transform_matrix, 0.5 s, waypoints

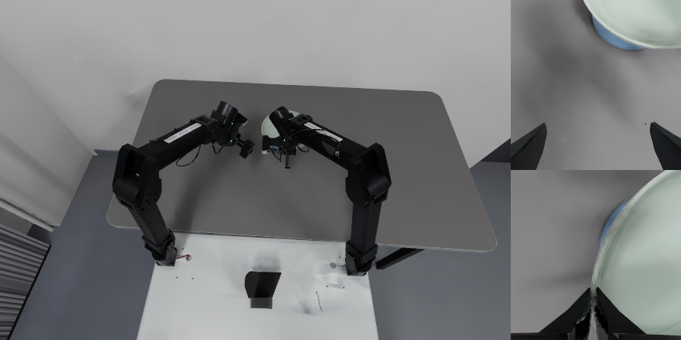R 389 -78 102, 37 -1 -93, 93 -2 37, 3. L 382 92 133, 45 -34 -83, -60 -80 1, 80. Camera -197 12 911, 52 2 -86, 6 -100 1
right matrix: 0.020 0.928 0.372 0.389 1.000 -0.016 -0.015 -0.078 -0.008 0.372 -0.928 0.102; gripper: 0.003
left matrix: 0.668 -0.596 0.446 0.382 -0.492 -0.803 -0.337 0.092 0.559 0.005 -0.829 0.133; gripper: 0.080

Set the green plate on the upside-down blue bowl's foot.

right matrix: 0.014 0.926 0.376 0.404 1.000 -0.010 -0.014 -0.072 -0.009 0.376 -0.926 0.101; gripper: 0.000
left matrix: 0.659 -0.603 0.449 0.380 -0.495 -0.797 -0.345 0.094 0.567 0.005 -0.824 0.138
